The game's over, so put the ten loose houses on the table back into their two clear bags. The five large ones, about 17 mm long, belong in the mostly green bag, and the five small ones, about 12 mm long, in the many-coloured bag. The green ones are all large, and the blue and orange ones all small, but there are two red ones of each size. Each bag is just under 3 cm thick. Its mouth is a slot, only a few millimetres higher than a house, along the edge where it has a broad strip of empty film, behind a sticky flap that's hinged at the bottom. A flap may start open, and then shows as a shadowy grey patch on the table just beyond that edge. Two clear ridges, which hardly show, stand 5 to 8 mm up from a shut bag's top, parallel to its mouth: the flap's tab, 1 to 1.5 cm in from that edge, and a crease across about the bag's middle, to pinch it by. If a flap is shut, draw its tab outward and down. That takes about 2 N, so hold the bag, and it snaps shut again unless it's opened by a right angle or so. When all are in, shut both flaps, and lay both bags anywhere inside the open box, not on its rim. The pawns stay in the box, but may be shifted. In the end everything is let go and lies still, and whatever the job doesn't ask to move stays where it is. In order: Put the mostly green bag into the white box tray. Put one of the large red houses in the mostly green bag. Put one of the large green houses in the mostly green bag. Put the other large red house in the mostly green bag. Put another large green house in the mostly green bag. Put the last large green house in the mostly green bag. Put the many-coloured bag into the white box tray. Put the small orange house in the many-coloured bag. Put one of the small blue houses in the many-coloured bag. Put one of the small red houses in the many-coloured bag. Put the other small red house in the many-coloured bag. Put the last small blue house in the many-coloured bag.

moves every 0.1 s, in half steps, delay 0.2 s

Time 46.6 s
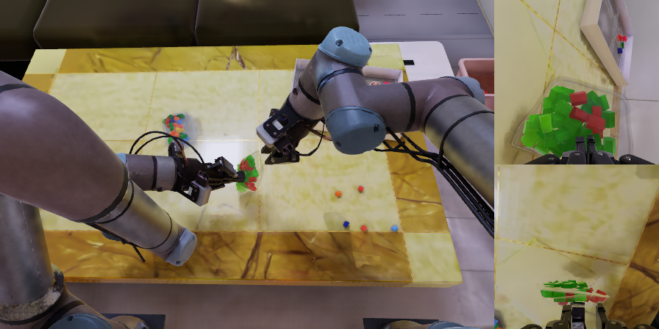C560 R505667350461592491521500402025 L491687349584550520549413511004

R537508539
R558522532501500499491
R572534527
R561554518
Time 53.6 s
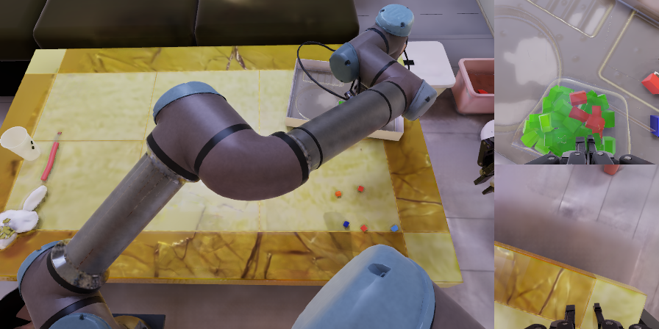C560 R616664329500600500530500405019 L576703411502600502595498532004

hold
hold
hold
L500500500500500500514
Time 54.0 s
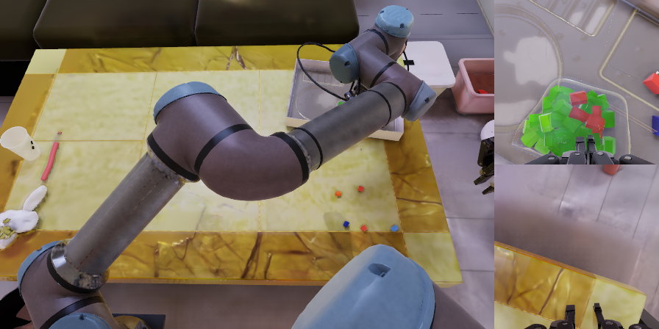C560 R616664329500600500530500405019 L575704411501600502595498532004

hold
L500498500500500500514
L500498500500500500514
L500458500500500500510
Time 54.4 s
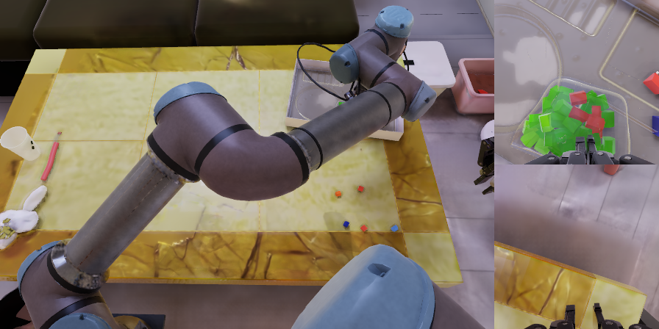C560 R616664329500600500530500405019 L575704411501600502595498532016

L500420500501500499506
L468404497501500499506
L438396493501500499505
L382420487
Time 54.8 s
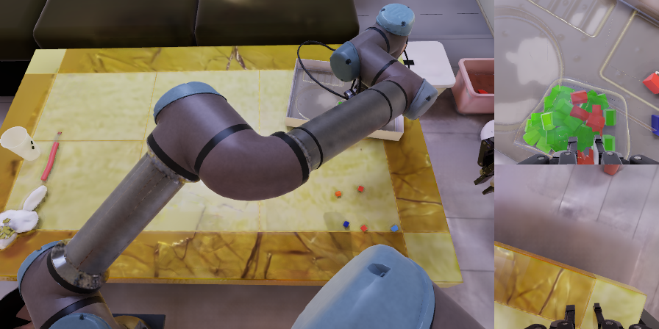C560 R616664329500600500530500405019 L575698411501600502595498532023

L331450484
L299470480
L278484478
L266490474
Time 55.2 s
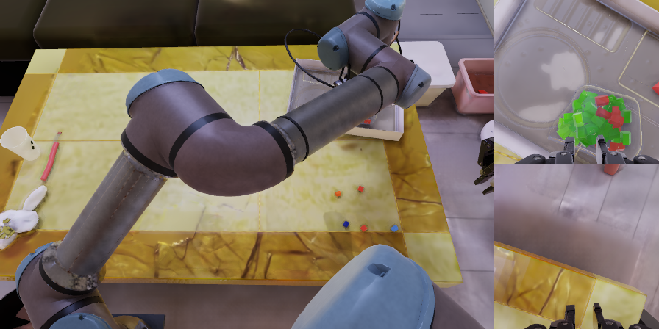C560 R616664329500600500530500405019 L557691410501600502595498532023

L262494472
L259496472
L259496472
L259496472
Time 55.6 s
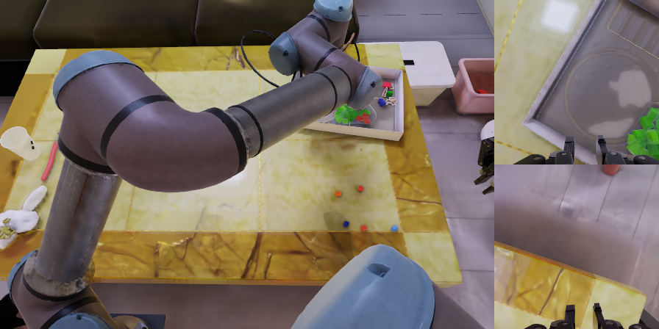C560 R616664329500600500530500405019 L533690407501600502595498532023

L259496472
L259498472
L259498472
L259498472
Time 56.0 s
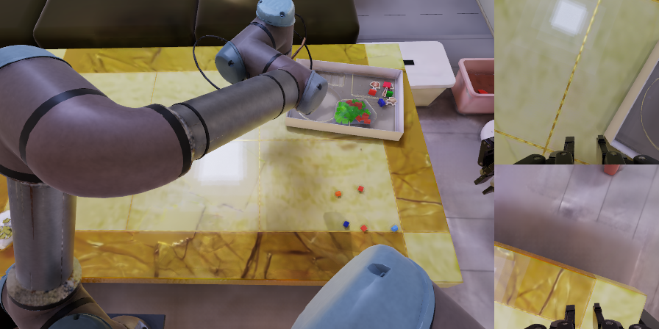C560 R616664329500600500530500405019 L504690404501600502595498532023

L259498472
L265502475499502499500
L269504480497504500500
L277510486497508503500
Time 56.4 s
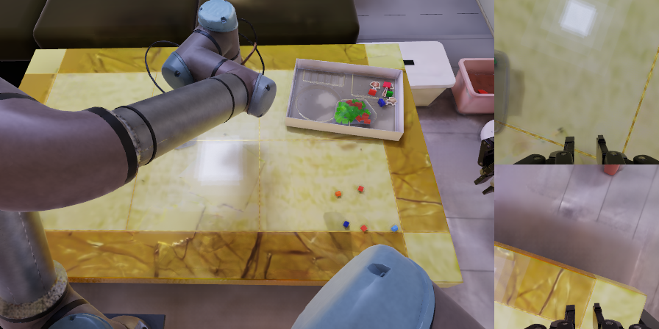C560 R616664329500600500530500405019 L475690401501600502595498532023

L282514492496510504500
L337512494497510503500
L390508496497506503500
L436504497
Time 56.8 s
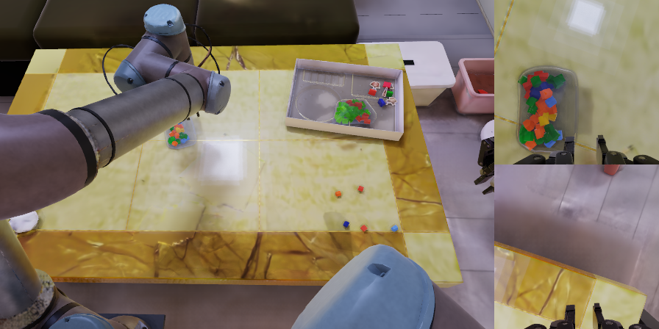C560 R616664329500600500530500405019 L449691400500600500596500529023

L468500497
L485500498
L492500497
L496498498
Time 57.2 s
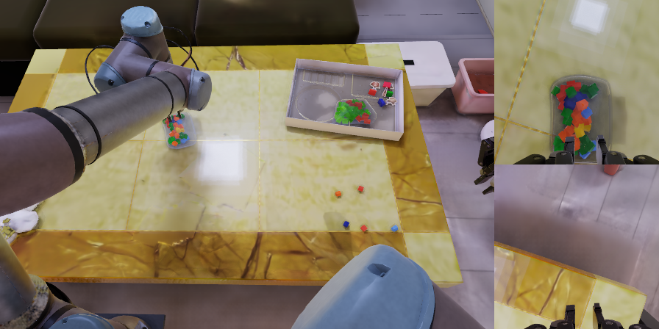C560 R616664329500600500530500405019 L442692400500600500596500527023

hold
hold
hold
hold
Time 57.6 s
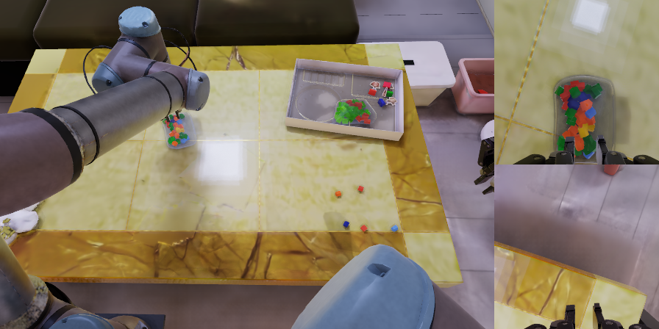C560 R616664329500600500530500405019 L441692400500600500596500528023

hold
L501520499
L499540496
L499556496
L498568494
L497566497
L497562497
L499550499
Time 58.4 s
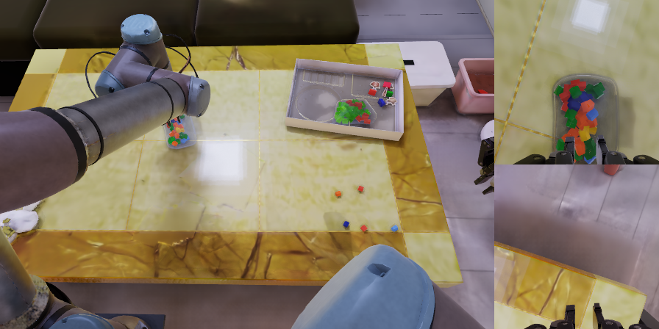C560 R616664329500600500530500405019 L441698399500600500596500528023

L499538499
L499526499
L499518499
L500512500500500500476
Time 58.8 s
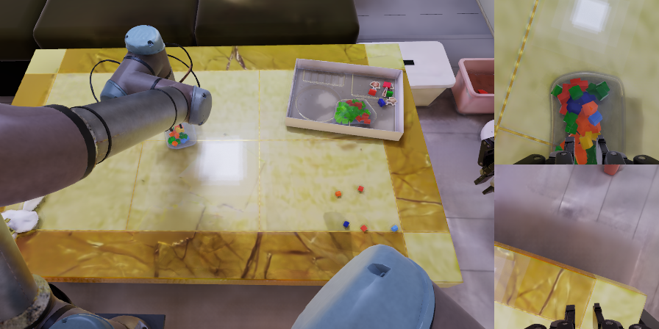C560 R616664329500600500530500405019 L441703399500600500596500528023

L500508500500500500476
L500504500500500500476
hold
L500504500500500500490
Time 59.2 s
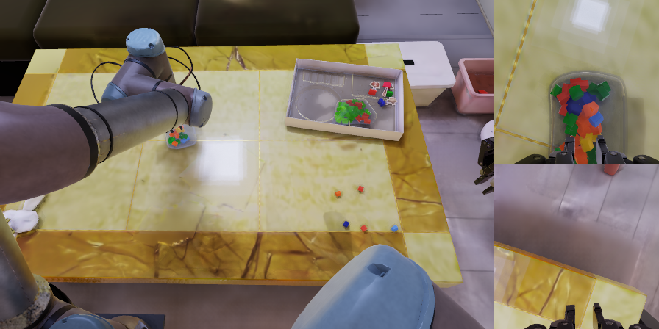C560 R616664329500600500530500405019 L441704399500600500596500528009

hold
hold
hold
L499478499
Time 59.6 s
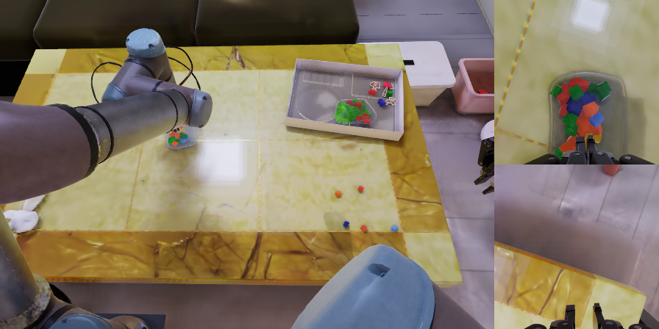C560 R616664329500600500530500405019 L441705399500600500596500528004

L500456497
L521444481502500490496
L544436469506502479496
L573442449509502468496
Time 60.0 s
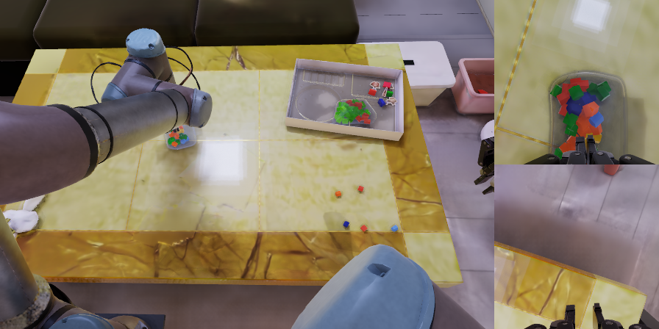C560 R616664329500600500530500405019 L440703398500600500596500528004

L594450431511502458496
R454502514 L607456419513502451496
R406504530 L615458412513502448496
R370524540500536500500 L619460408515504447496
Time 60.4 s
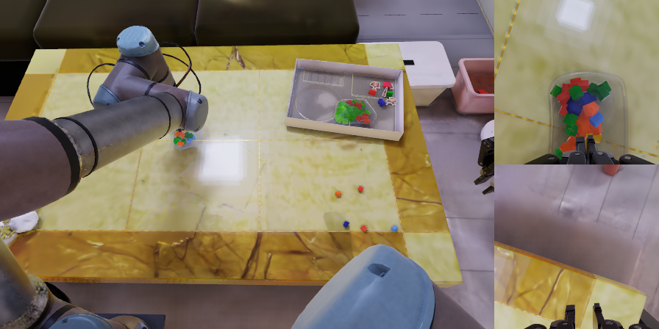C560 R616664329500600500530500405019 L449696392514599503595486527004

R348544546500570500500 L622460406515504444496
R343566548500602500500 L622464406515504444496
R343580548500624500500 L624466404515504444496
R343590548500634500500 L624470404515504444496
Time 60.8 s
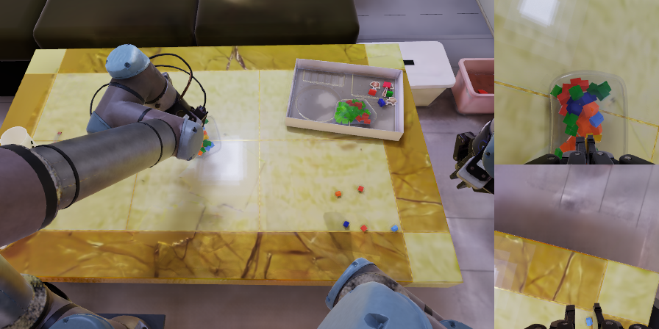C560 R598668335500600500507500400019 L465692380538592509589461524004

R341596550500642500500 L622474403515502444496
R338600549500648500500 L622478403515502444496
R332606552500652500500 L624482401515502444496
R328608553500658500500 L622486400515504444496
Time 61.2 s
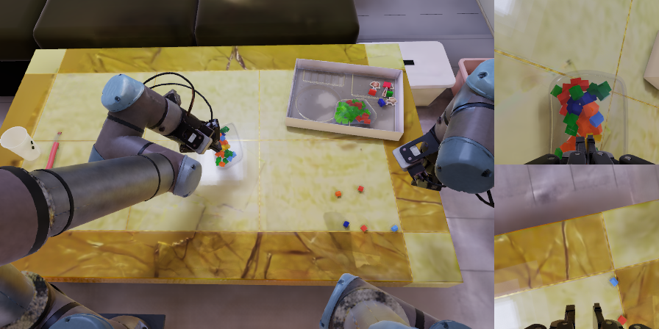C560 R584677340500600500464500407019 L479689370556582514579442521004

R322612553500664500500 L622486400515504444496
R331614550500642500500 L621486398513504443496
R338616547500620500500 L621486398513504443496
R369596536500590500500 L590488421510504457496
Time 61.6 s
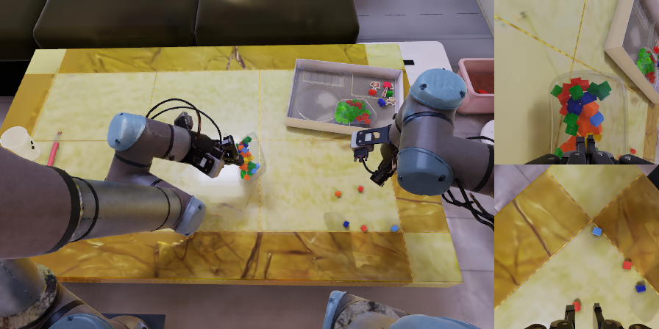C560 R568687345500600500423500437019 L494688359573566518564425516004

R404572524500560500500 L560490444506504471496
R441544512500534500500 L532492467504502483496
R470522505500518500500 L517496483502502493496
R486510502500508500500 L509498492
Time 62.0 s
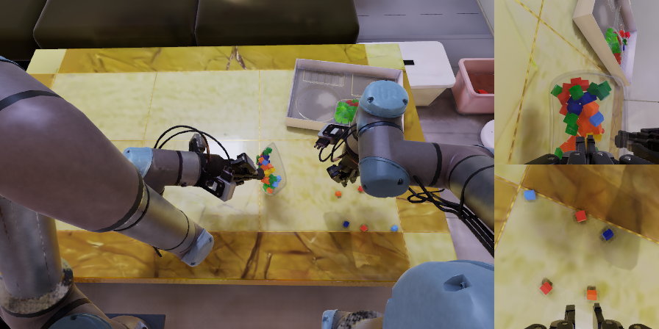C560 R554697349500600500405500468019 L504687350583551519550414512004

R494504502 L504498496
hold
hold
hold
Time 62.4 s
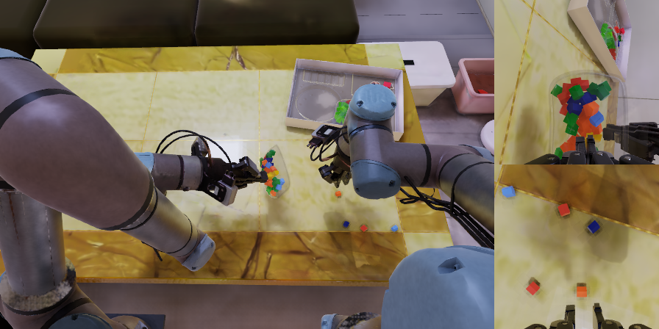C560 R552699350500600500404500471019 L505687349584550519549414511004

hold
hold
hold
hold
hold
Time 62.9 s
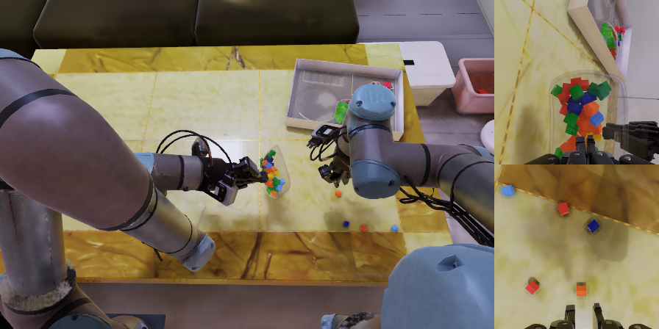C560 R552699350500600500404500471019 L505687349584551519549414511004

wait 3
R504526489
R507550481
R507568478
R507576481
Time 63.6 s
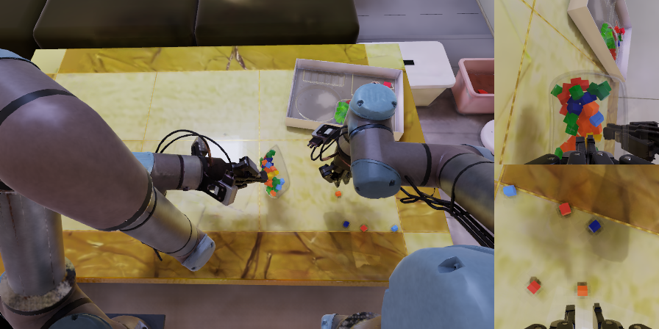C560 R552699350500600500404500471019 L505687349584551519549414511003

R504564486
R502552490
R500534494
R500522494
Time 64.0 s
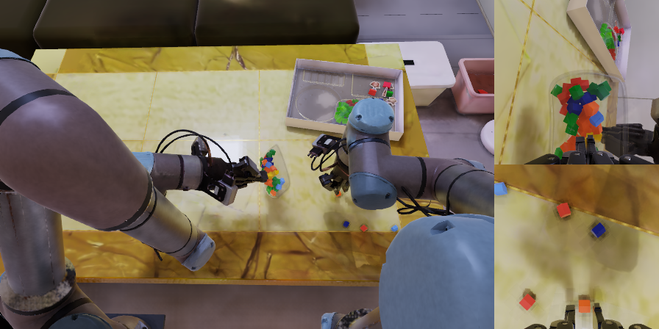C560 R553707348500600500404500471019 L505687349584550519549414511003

R500514497500500500480
R500508497500500500480
R500506497500500500480
R500504497
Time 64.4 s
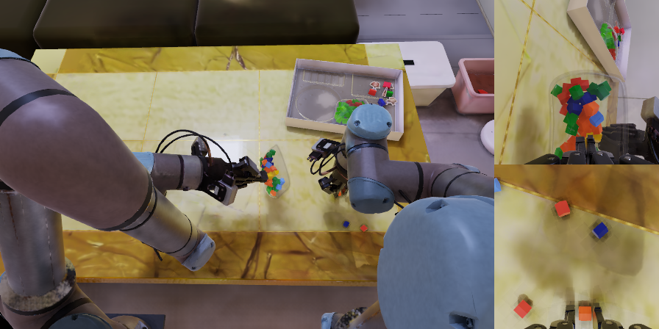C560 R553710348500600501404500471019 L505687349584550519549414511003

R500504497499500501489
R500504497499500501488
R500502497499500501488
hold
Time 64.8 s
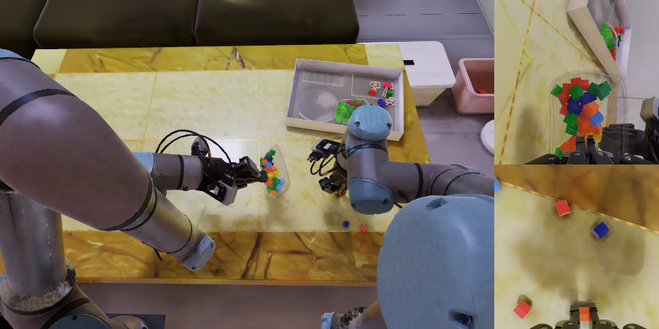C560 R553710348500600501404500471011 L505687349584550519549414511003

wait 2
R496470498
R493438498
R477410504504470507490
R464388513509440513490
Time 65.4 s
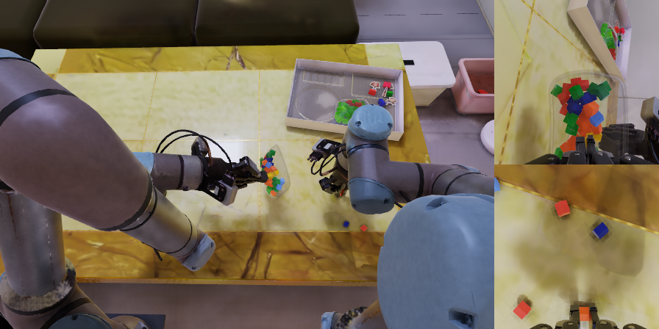C560 R553709347500600500404499471011 L505687349584550519549414511003

R446380518514408522490
R433376521518386527490
R426374522521374530490
R422374523522368531490
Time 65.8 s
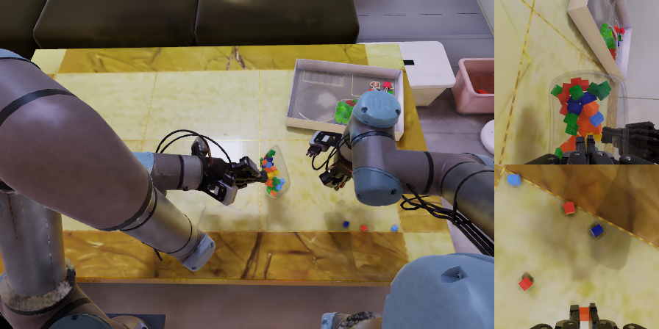C560 R548696349493600502415495447011 L505687349584550519549414511003

R419374523523366533490
R419374523522366534490
R418378525522364534490
R416382526522364534490
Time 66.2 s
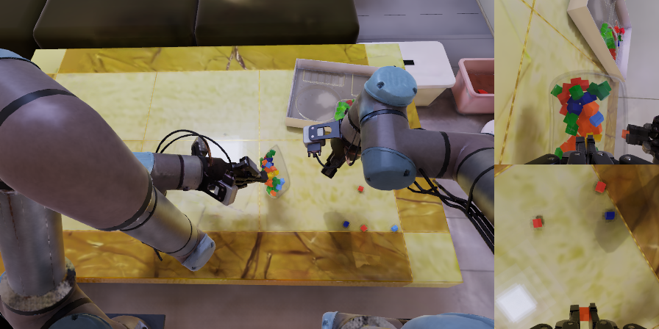C560 R539681351478597503457493410011 L505687349584550519549414511003

R410406531520386528490
R403430535516406524490
R394466543512438516490
R386498550506462510490
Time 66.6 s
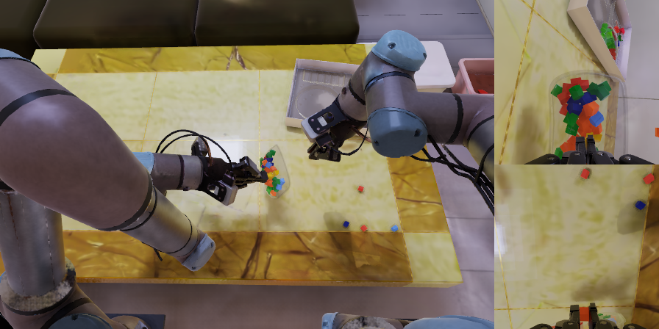C560 R527668355465593495513499401011 L505687349584550519549414511003

R411508541502480506490
R437510529503490503490
R463506519
R481502509
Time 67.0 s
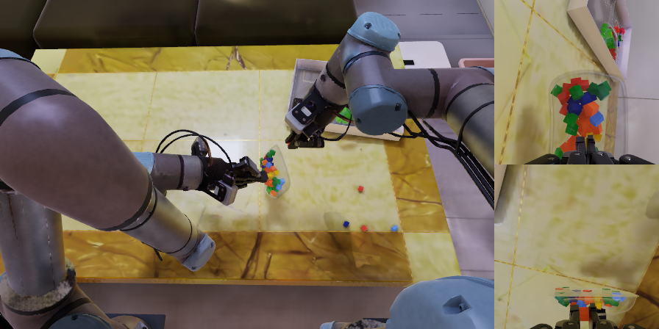C560 R517668360462592492525502403011 L505687349584550519549414511003

R491500505
R496498504
hold
hold
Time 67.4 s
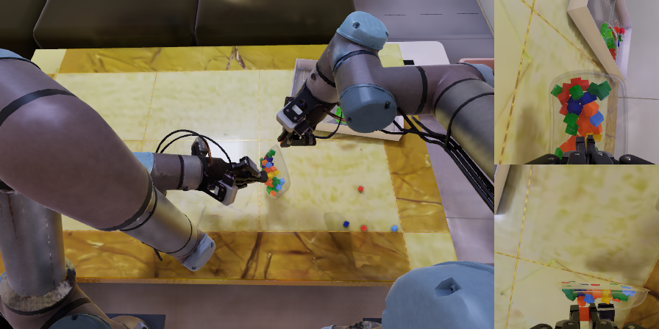C560 R515668361462592492525502403011 L505687349584550519549414511003

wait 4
R488512495
R474522491
R474540491
R478558493
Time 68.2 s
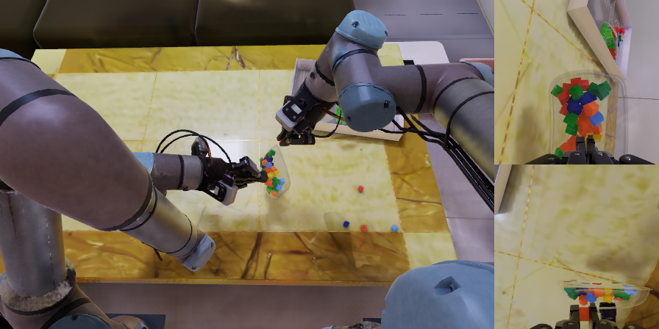C560 R514668361462592493525503403011 L505687349584550519549414511003

R485558495
R492554497
R496538496
R497526497
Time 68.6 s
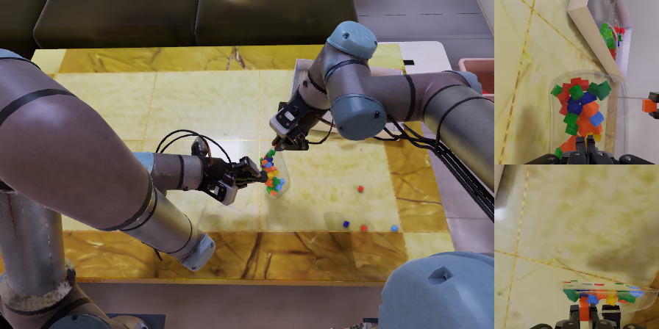C560 R511674361462592493525503403011 L505687349584550519549414511003

R500516497
R500510497
R500506497
R499504499
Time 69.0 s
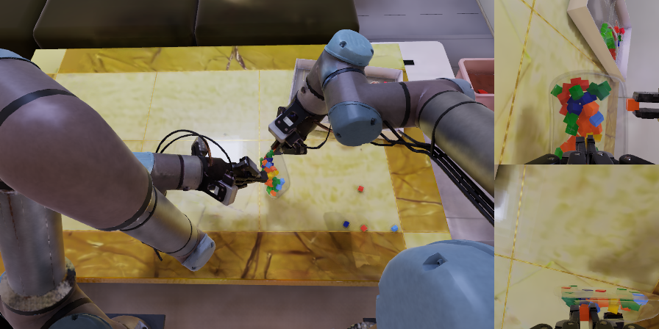C560 R511677361462592493525503403011 L505687349584550519549414511003

hold
hold
hold
hold
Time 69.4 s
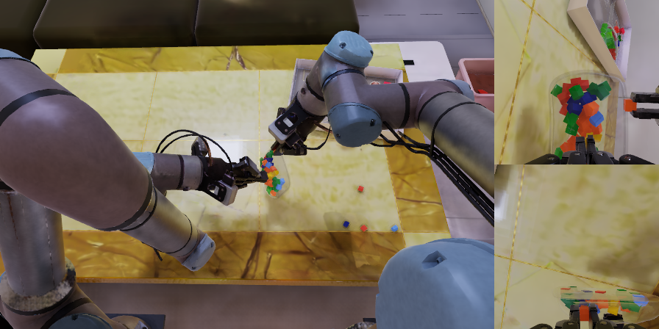C560 R511678360462592492525502403011 L505687349584550519549414511003

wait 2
R500498500500500500514
hold
R500498500500500500505
R501498499500500500505
R503496500500500500505
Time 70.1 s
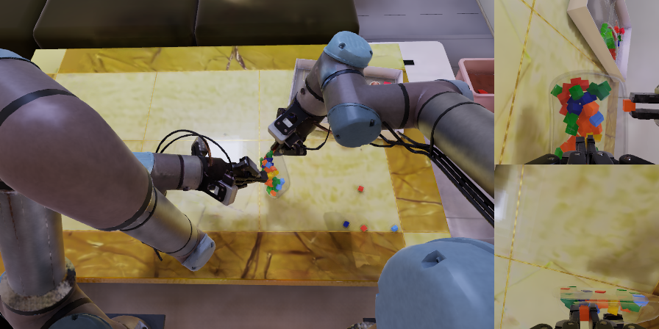C560 R511678360462592492525502403016 L505687349584550519549414511003

R503496500
R518464503
R532434503500500500505
R564434476
